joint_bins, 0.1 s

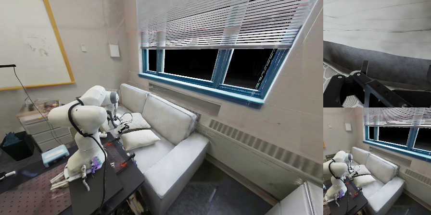R joints 53 79 -2 -81 -70 149 51, 425 442 83, 48 -22 -85, -77 35 -53, 87. Camera -26 -617 996, 65 62 -44, 71 -70 4

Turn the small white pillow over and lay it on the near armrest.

132 126 128 124 130 120 138 254
